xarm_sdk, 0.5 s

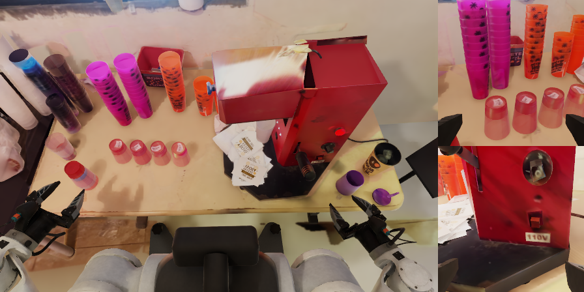R 249 -398 155, 89 37 -27, 37 -93 -4, 80. L 259 427 266, 89 -32 -31, -33 -94 2, 80. Camera 1 -8 1015, 47 1 -88, 0 -100 -1
right.set_servo_cartesian([249.0, -398.2, 154.9, -171.3, -74.2, 13.3])
right.set_gripper_position(850)
left.set_servo_cartesian([259.1, 427.1, 265.8, 176.5, -71.7, -16.2])
left.set_gripper_position(850)

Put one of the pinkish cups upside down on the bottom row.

left.set_servo_cartesian([318.9, 499.8, 175.5, 178.6, -62.3, -12.4])
